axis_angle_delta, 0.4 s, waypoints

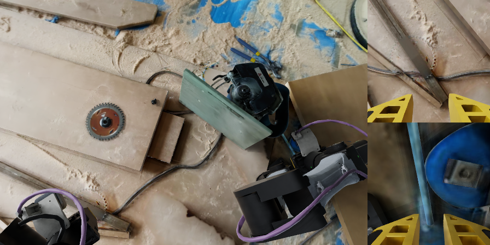R -7 -351 9, 16 -17 -97, -28 -95 12, 17. L 246 233 205, 40 -3 -91, -8 -100 0, 29. Camera 152 1 769, 21 -16 -96, -62 -78 0

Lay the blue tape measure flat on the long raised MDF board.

right position: 0.1 0.3 -1.1; rotation: 0.51 -0.62 0.59 0.8; gripper: 1.8
left position: 0.0 0.0 0.0; rotation: 0.00 -0.57 -0.82 0.1; gripper: 2.8
